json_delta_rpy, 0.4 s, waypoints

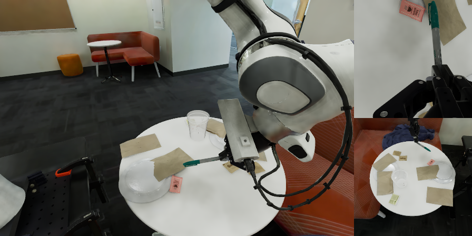R 569 -129 135, -18 50 -85, 35 84 42, 9. Camera 299 -398 489, 37 77 -52, 89 -45 -4

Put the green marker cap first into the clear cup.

{"arm": {"position": {"x": 21.1, "y": 91.0, "z": 72.3}, "rotation": {"roll": 0.3, "pitch": -24.7, "yaw": 23.4}, "grip": 0.00}}
